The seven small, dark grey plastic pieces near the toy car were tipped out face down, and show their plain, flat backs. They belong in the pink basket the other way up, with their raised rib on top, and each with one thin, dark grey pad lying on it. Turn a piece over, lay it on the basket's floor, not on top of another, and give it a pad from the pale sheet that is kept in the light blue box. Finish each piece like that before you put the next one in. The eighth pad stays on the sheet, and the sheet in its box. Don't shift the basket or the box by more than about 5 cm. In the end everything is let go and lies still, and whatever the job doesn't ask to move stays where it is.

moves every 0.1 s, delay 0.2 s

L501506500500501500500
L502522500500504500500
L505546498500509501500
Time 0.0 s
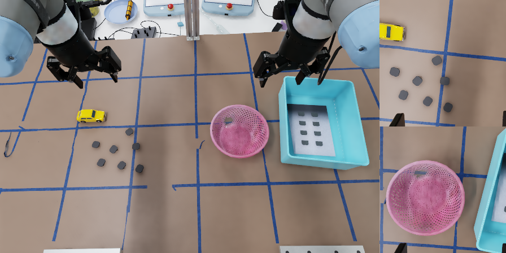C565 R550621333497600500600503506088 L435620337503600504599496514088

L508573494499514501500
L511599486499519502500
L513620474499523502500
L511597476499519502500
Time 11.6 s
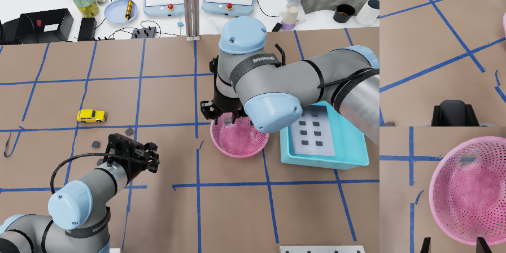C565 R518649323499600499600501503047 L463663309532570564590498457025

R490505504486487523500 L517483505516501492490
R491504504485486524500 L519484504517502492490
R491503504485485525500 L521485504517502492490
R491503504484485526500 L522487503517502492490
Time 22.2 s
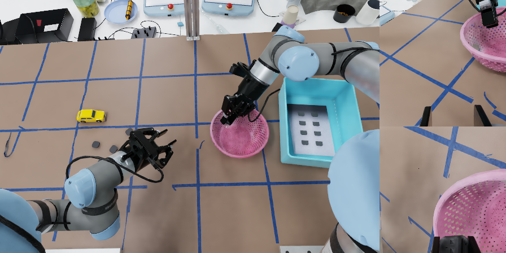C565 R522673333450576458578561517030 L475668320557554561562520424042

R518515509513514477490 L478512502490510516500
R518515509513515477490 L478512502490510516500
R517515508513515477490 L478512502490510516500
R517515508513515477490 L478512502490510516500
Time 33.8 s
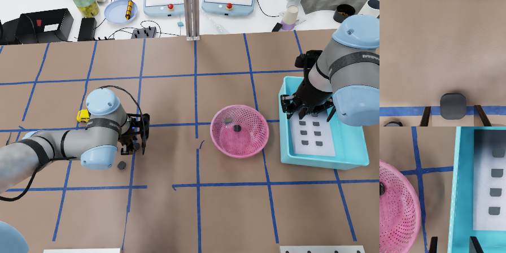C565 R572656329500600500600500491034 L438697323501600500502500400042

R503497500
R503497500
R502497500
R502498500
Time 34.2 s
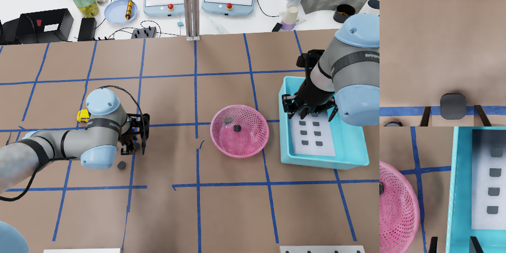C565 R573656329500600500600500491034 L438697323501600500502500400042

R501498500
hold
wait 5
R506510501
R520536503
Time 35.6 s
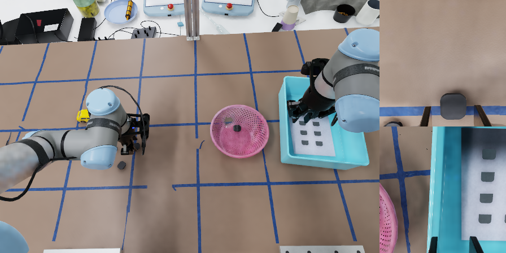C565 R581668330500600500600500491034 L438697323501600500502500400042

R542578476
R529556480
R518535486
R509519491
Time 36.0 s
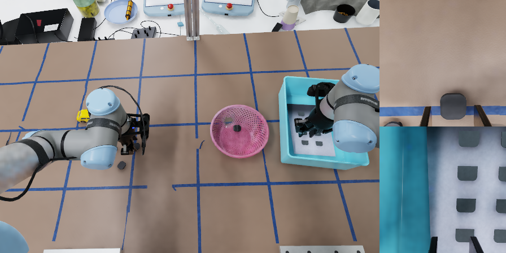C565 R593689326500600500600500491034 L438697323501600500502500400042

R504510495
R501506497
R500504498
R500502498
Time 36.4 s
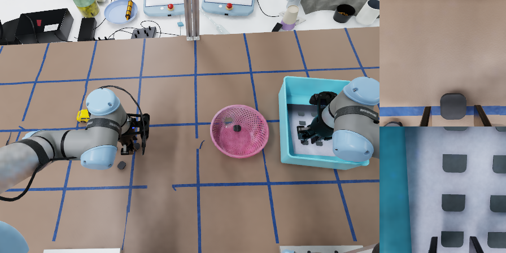C565 R597695323500600500600500491034 L438697323501600500502500400042

hold
hold
hold
hold
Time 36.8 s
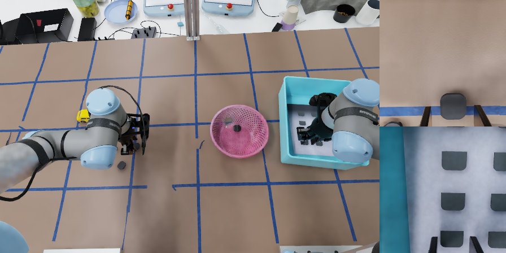C565 R597696322500600500600500491034 L438697323501600500502500400042

hold
R500500501 L501500500
R499501501 L502501500
R499502501 L503501499500499501500
R499503501 L503502499
R499504501 L502503499
R499504501 L502504499
R499504501 L501504500
R499504500 L501504500
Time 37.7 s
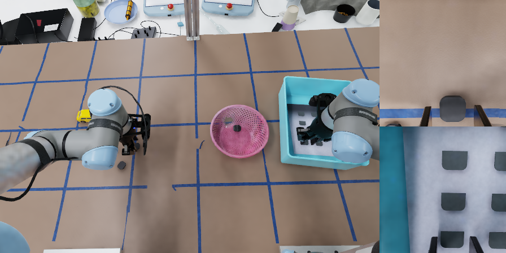C565 R597697323500600500600500491034 L439697323500600500502500400042

R499504500 L501504499
R499505500 L500504499
R499505500 L500505499
R499505500 L500505499
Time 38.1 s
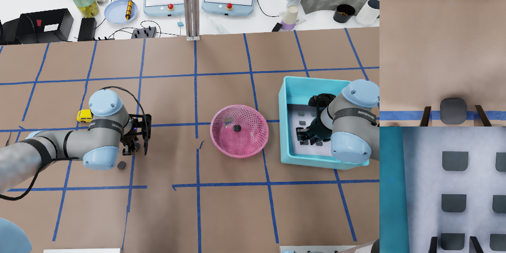C565 R596698323500600500600500491034 L439698323500600500502500400042

R499505501 L500505499
R500505501 L500505499
R500504502 L500505499
R500503502 L500505499
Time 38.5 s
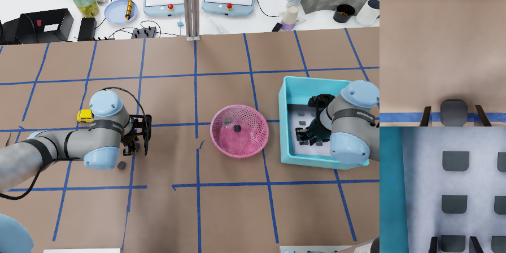C565 R596699323500600500600500491034 L439699323500600500502500400042

R500502502500501500483 L500504499500500500460
R500501502500501500483 L500503499500500500460
R499501501500501500483 L500502499500500500460
L500502499
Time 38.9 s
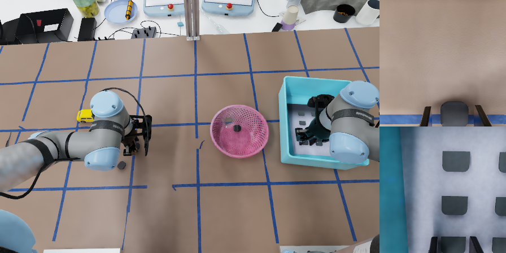C565 R596699323500600500600500491034 L439700324500600500502500400042

R499502499500500500491 L500502499499500500471
R499501499500500500495 L500502498499500500475
R499501499500500500495 L500502498499500500475
R499501499500500500495 L500501498499500500475
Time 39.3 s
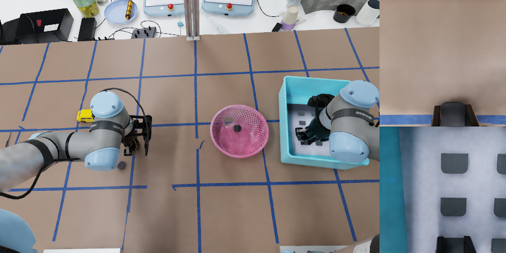C565 R597699323500600500600500490023 L439700324500600501502501400025

R499501499 L500501498
R499501499 L500501498
R499501499 L500501498
R499501498 L500501498
R499495498 L500496498
R499490498 L500490499
R498484499 L502484499
R497479500 L504479500
R496477501 L506477501
R494476501 L508477500
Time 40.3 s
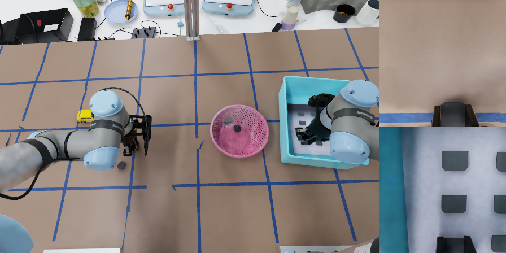C565 R596698323500600500600500490023 L439698323500600500502500400025

R491477502 L509477500501499499490
R490478502 L510478500502498498490
R488479503 L511478500503497496490
R486479503 L512478500504497494490
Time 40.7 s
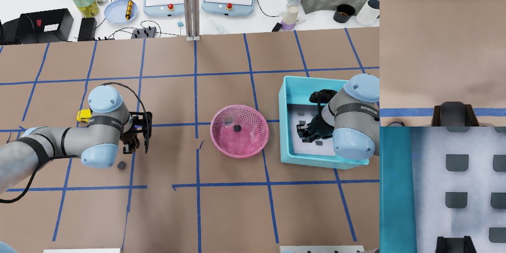C565 R595692323500600500600500490023 L441693323500600500503500400025

R485480503 L513478501505496492490
R485480503 L513479500506495490490
R485480503 L514479500507493488490
R485480504 L514479500508492487490
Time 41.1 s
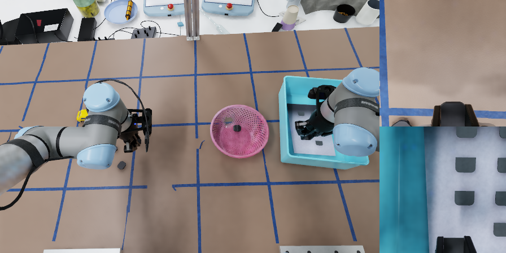C565 R592688324500600500600500490023 L443688323504600503505503400025

R485480504 L514479500509491486490
R484480504 L514479500509491485490
R484480503 L514478500509491484490
R484480503 L514478500509491484490
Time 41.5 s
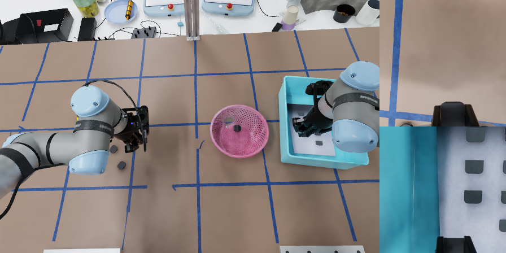C565 R589683325500600500600500490023 L447683323514598510512508401025

R484480503 L514478500510491484490
R485481503 L514478501510491484490
R485481503 L513478501510491484490
R485481504 L513479501510491484490
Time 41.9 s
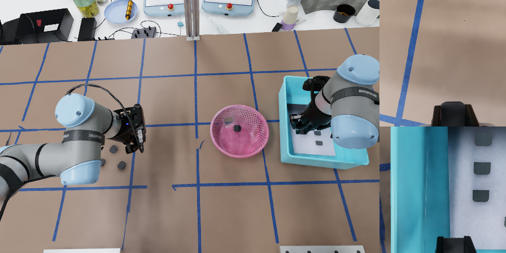C565 R585679326500600500600500490023 L450678323526595519521514403025

R484480504 L513479500510491484490
R484480504 L514479500509491484490
R484480503 L514478500509491484490
R484480503 L514478500509491484490
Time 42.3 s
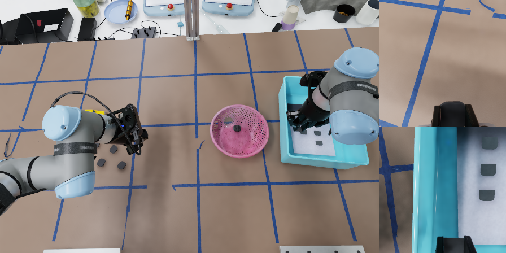C565 R581674327500600500600500490023 L453673323537588529530518406025

R484480503 L513478500510491484490
R485480503 L513478500510491485490
R485480503 L514478500510491485490
R485480503 L514479500510491485490
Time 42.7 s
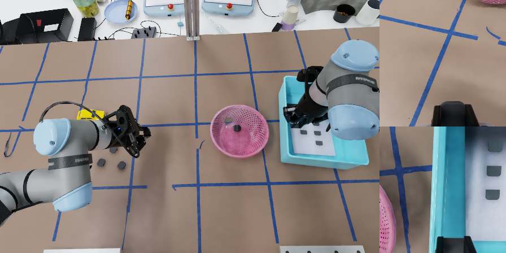C565 R578670328500600500600500490023 L457668324545580539540521411025

R484481503 L515479499510491484490
R484481503 L516480499509491484490
R485482503 L513486498507493488490
R487484503 L509490499504495492490
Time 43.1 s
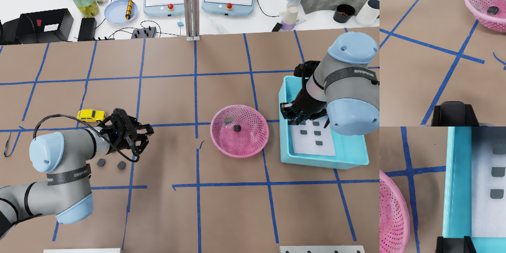C565 R574665329500600500600500490023 L460662324552570549549522416025

R489486502 L505495499502497495490
R491488502 L503498499501499497490
R492490501
R493491501
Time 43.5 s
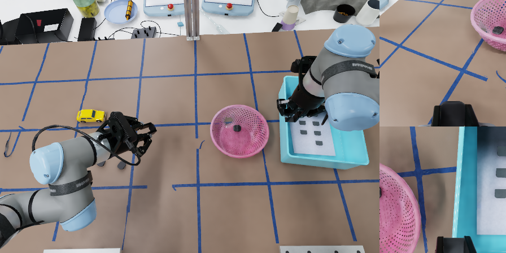C565 R571662329500600500600500490023 L463659324555564554555522419025

R494492501
R494492501
R495493501
R495493501
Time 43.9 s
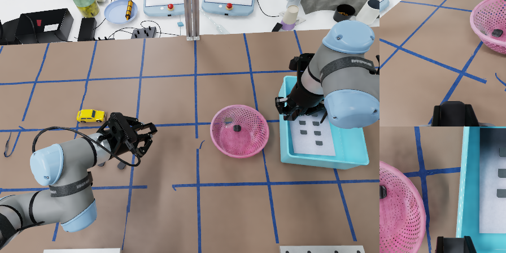C565 R569660330500600500600500490023 L463659323555563555555521420025

R496494500
R496494500
R496495500
R497495500
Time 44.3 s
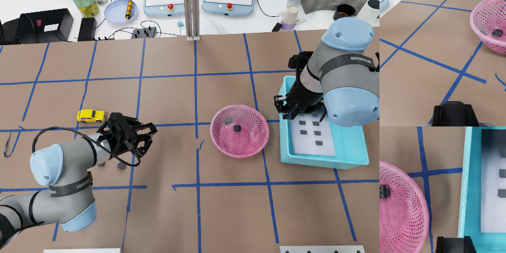C565 R568658330500600500600500490023 L463659323556563555555521420025

R497495500
R497495500
R497495500
R497496501
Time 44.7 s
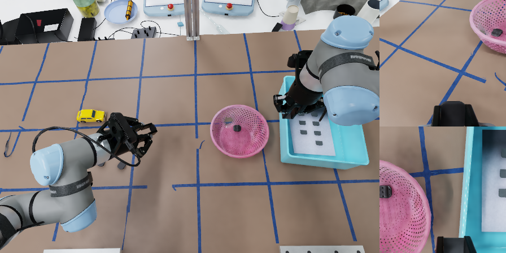C565 R568657330500600500600500490023 L463660323555563554555521419025

R497496501
R497496501
R497496500
R497496500
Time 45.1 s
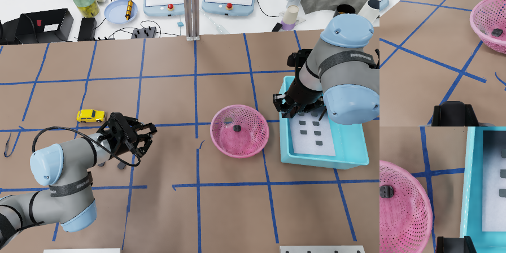C565 R567657330500600500600500490023 L463660323555563555555521419025

R497496500
R497497500
R498497500
R499498500
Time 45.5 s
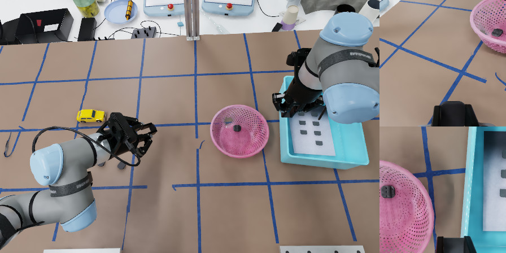C565 R566656331500600500600500490023 L463659323555563555555521419025

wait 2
R491510504
R470538515
R442575525
R416609527
R427596520
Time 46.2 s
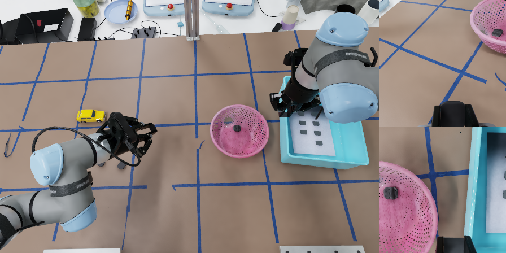C565 R564658332500600500600500490023 L463659323555563555555521419025

R421602511
R434586502
R452564499
R469542497
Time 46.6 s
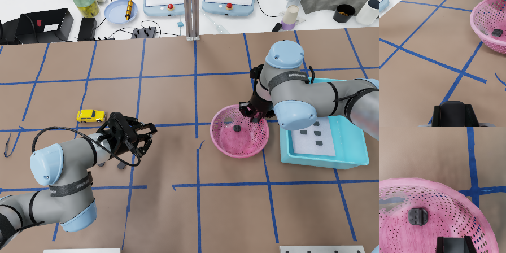C565 R546681338500600500600500490023 L463659323555563555555521419025

R483524498
R492513498
R497507499
R499504499
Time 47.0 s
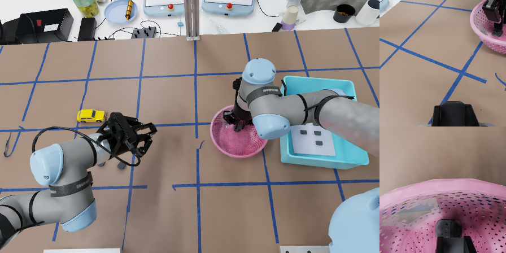C565 R536693338500600500600500490023 L463659323555563555555521419025

R500503499
hold
hold
hold
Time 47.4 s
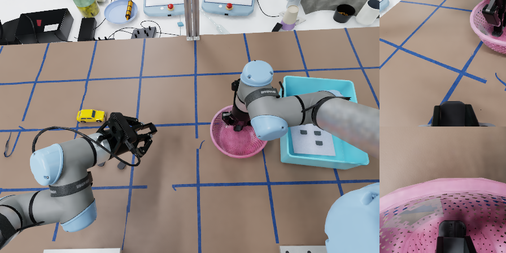C565 R536695338500600500600500490023 L463659323555563555555521419025

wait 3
R500500502
R500500503
R500500503
R500501504
R500502504
R500502504 L504496499502497497490
R500503504 L509492499505495493490
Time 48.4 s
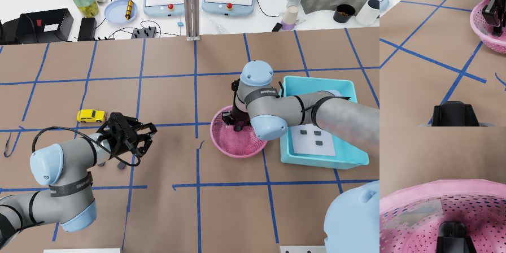C565 R536695338500600500600500490023 L463659323555563555555521419025

R500503504 L514489498507493489490
R500503503 L518488497509492487490
R500503503 L520488496509492485490
R500503502 L521489495510491485490
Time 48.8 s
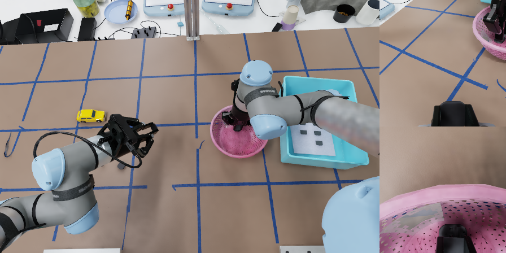C565 R536696339500600500600500490023 L465658323556558559559521422025

R500504502 L522491494510491484490
R500504502 L523492494510491484490
R500503502500500500514 L523494493510491484490
R500502501500500500508 L523495493510491484490
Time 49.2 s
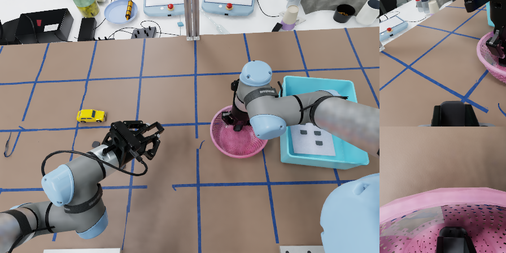C565 R536696339500600500600500490023 L469656322558546567567519428025

R500501501500500500508 L523496493510491484490
R500500501500500500508 L523497492510491484490
R500494501 L523497493510491484490
R500488501 L523497493510491484490
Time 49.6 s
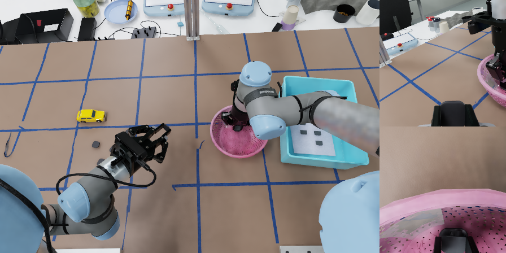C565 R536697339500600500600500490030 L475655321558533575575515435025

R500483501 L523497493510491484490
R499478501 L523497493510491484490
R498476499 L522498493509492485490
R496476498500500501500 L521498493508493486490
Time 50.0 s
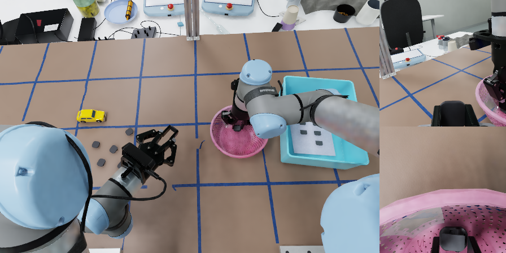C565 R536695339500600499600500490030 L481654319555519581581510442025

R493476497499498503500 L520498493507494488490
R490477496498497506500 L519498493506495490490
R487478494495494510500 L518499494505496492490
R485479493493492513500 L517499495504497494490
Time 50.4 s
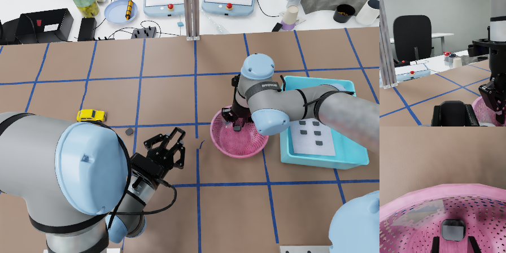C565 R535690339499600499600501490030 L486654318552508585585504448025

R484480493491490517500 L516499496503497495490
R482481492490488519500 L515499497502498497490
R481482492489487521500 L514499498501499498490
R480483491489487522500 L513499498
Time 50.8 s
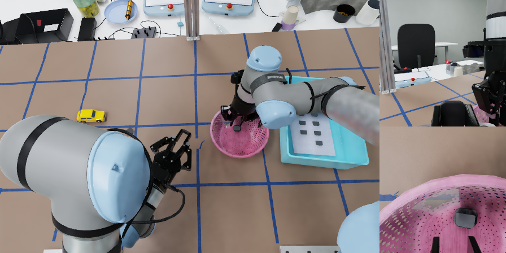C565 R531685338489599493599510496030 L490654316549502587587501451025

R480484491488486523500 L512500499
R480485490488486523500 L511500499
R480486490488486523505 L511499500
R480485490488486523505 L510499500
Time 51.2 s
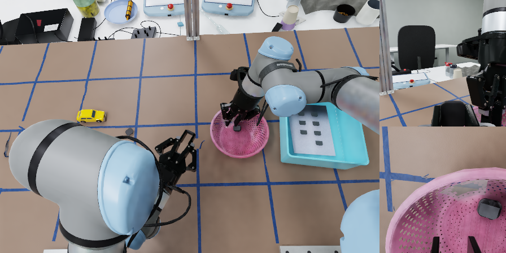C565 R527681335473595482596528506030 L493654316549501587587500451025

R480485490488486523506 L509499501
R480485490488486523506 L508498501
R480485490488486523505 L507498502
R480485490488486523500 L507498502
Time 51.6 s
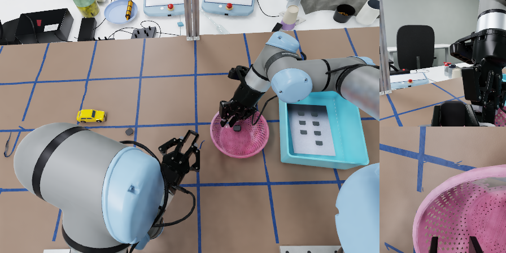C565 R522678333459586469587547513034 L495654316549501587587500451025

R480485491488486523500 L506498502
R480485491488486524500 L506499502
R480485491488486524500 L505499502
R481485491487486523500 L505499503
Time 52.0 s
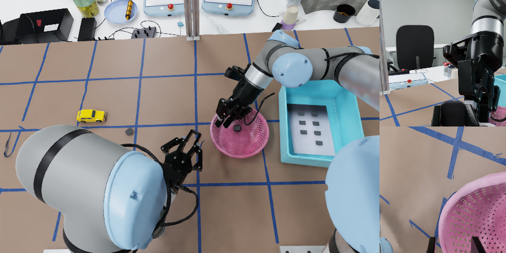C565 R517674331448573455575564517038 L497654316549501587587500451025

R481485490487486523505 L504499503
R481485490487486523505 L504499503
R480485490488486523506 L503498503
R480485490488486523506 L503498503
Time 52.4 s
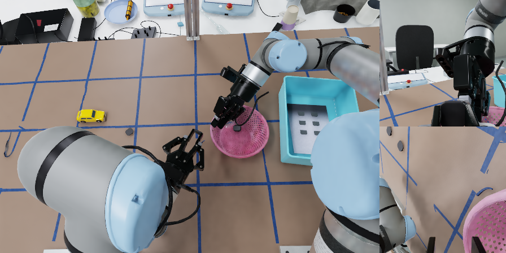C565 R512671329441556442558579518038 L498654317549501587587500451025

R481484490488486523505 L503498503
R482484490488486523500 L503498503
R486487492490489518500 L502498503
R487487493491490517500 L502499503
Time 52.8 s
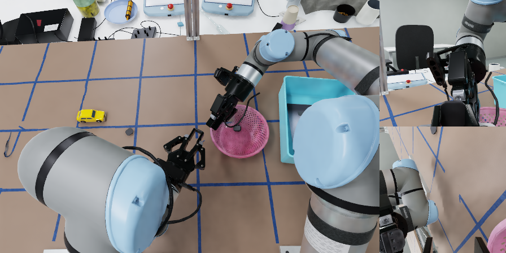C565 R508667326440538430540590515044 L499654317549501587587500451025

R489487494491491515500 L501499503
R490487494492491514500 L501499502
R491487494492492514500 L501499502
R492487494493492513500 L501499502
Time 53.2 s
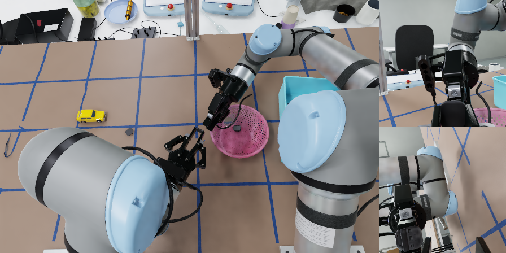C565 R505664325442524422525596511046 L499654318549501587587500451025

R493488495493492512500 L501499502
R494489495494493511500 L501499502
R495489496495494509500 L501499502
R496490496496495507500 L501499502
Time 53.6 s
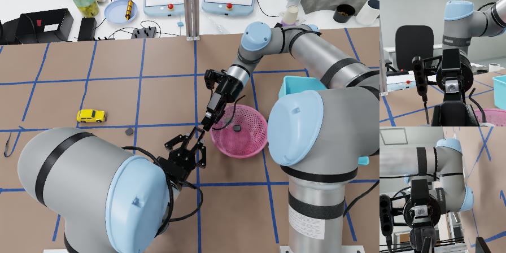C565 R503661323445512417513599506046 L500654318549501587587500451025

R497491497497496506500
R498492497497497505500
R498492497498497505500
R498493497498497504500 L500500500
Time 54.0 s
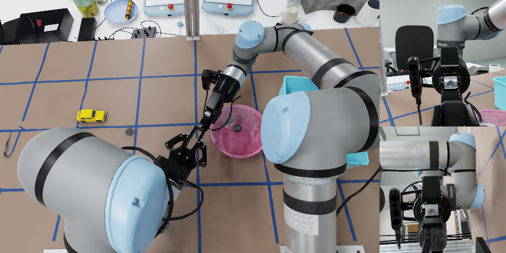C565 R502659323448506415506600503046 L500653319549501587587500451025

R498494497498498503500
R498494498498498502500 L500500500
R499495498
R499495498 L501500501
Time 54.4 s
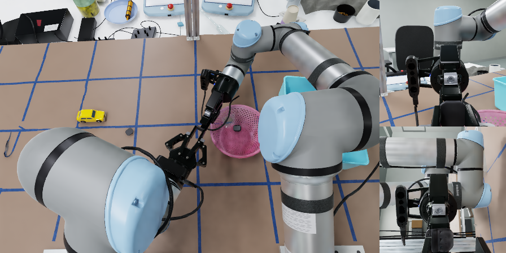C565 R501657322450503414503600502046 L500653319549501587587500451025

R499496498
R499496498500499501500
R499496498
R499495499
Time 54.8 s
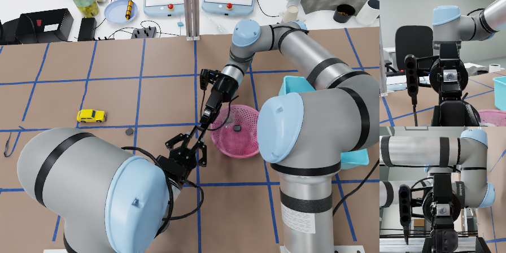C565 R501656322450501413502600501046 L500653319549501587587500451025

R499495499500499501500
R499494499
R499494498
R499495498499499501500 L500500501
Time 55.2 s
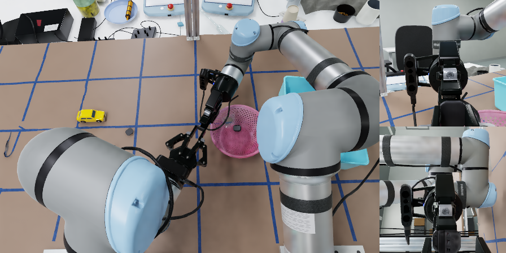C565 R501655322451501413501600501046 L500653319549501587587500451025

R499495498
R499496499
R500497499
hold
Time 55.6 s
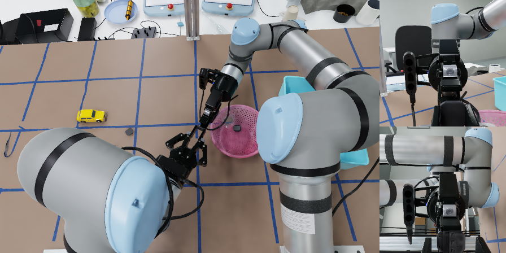C565 R501654322451500413501600500046 L500653319549501587587500451025

hold
hold
hold
R498501496 L502500503
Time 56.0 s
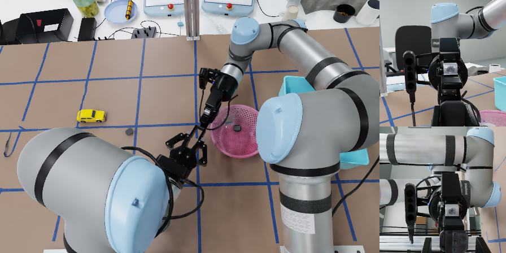C565 R501654321451500413500600500046 L500653320549501587587500451025

R496501493 L504500507
R496501493500500500460 L504500506
R497500494500500500460 L503500505
R498499497501500500460 L502500503
R499499498
R499499499501500500463
